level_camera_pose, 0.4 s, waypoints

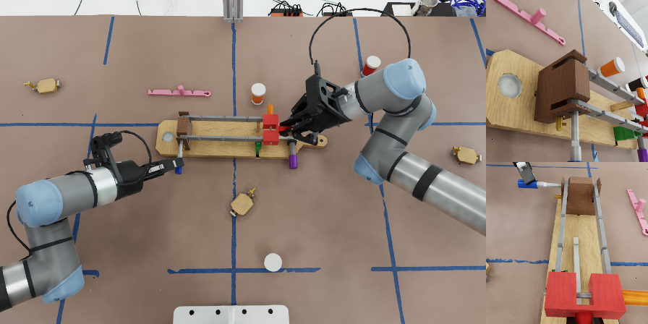R 121 728 366, -66 75 2, 0 -3 100, 18. L -154 728 268, 64 61 47, 70 -71 -3, 16. Camera 813, 1 94 35, 100 -2 0
R530682341434575502500497600018 L462682317564561547570429497016

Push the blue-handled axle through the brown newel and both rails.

R530682341434575502500497600000 L462682318564561547570429497000
